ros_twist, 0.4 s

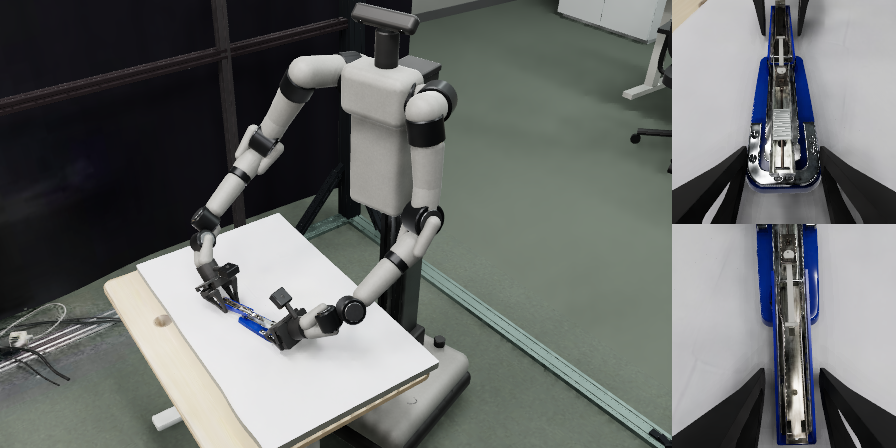R 462 -187 15, 1 64 -77, 100 -1 0, 42. L 460 -20 17, 0 -82 -57, -100 1 -1, 56. Base. Camera 1396 920 1255, -65 -51 -56, -62 78 0

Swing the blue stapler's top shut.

right_twist: {linear: {x: 0.000, y: -0.002, z: 0.001}, angular: {x: 0.00, y: 0.01, z: 0.01}}
right_gripper: {position: 0.038}
left_twist: {linear: {x: 0.000, y: 0.000, z: 0.000}, angular: {x: 0.00, y: 0.00, z: 0.00}}
left_gripper: {position: 0.016}
cmd_vel: {linear: {x: 0.000, y: 0.000}, angular: {z: 0.000}}
